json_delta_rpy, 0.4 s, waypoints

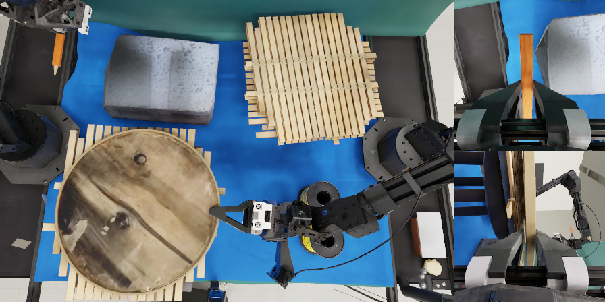R -167 20 211, 7 100 2, 1 -2 100, 9. L 178 326 275, 32 7 -95, -12 -99 -11, 13. Camera -184 28 791, 23 -5 -97, 2 -100 5

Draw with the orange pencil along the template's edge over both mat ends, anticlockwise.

{"right": {"position": {"x": 1.4, "y": -1.0, "z": -10.7}, "rotation": {"roll": -2.0, "pitch": -0.6, "yaw": -0.4}, "grip": 0.33}, "left": {"position": {"x": -56.8, "y": -79.5, "z": 68.1}, "rotation": {"roll": -5.0, "pitch": -10.9, "yaw": 2.7}, "grip": 0.00}}
